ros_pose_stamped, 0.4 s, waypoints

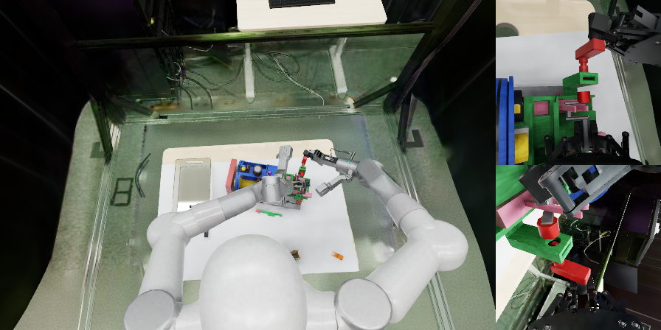R 572 -243 174, 57 72 -41, 10 43 90, 12. L 459 -202 146, 38 -51 -78, -22 -86 45, 12. Camera 30 4 1229, 43 -1 -90, -6 -100 -2
right_pose: {position: {x: 0.5716, y: -0.2432, z: 0.1744}, orientation: {x: 0.201, y: 0.815, z: 0.495, w: 0.225}}
right_gripper: {position: 0.0118}
left_pose: {position: {x: 0.4586, y: -0.2015, z: 0.1458}, orientation: {x: 0.941, y: -0.060, z: 0.216, w: 0.255}}
left_gripper: {position: 0.0118}

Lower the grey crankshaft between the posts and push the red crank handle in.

right_pose: {position: {x: 0.5623, y: -0.2536, z: 0.1678}, orientation: {x: 0.201, y: 0.816, z: 0.495, w: 0.222}}
right_gripper: {position: 0.0000}
left_pose: {position: {x: 0.4587, y: -0.2017, z: 0.1460}, orientation: {x: 0.941, y: -0.062, z: 0.217, w: 0.254}}
left_gripper: {position: 0.0000}
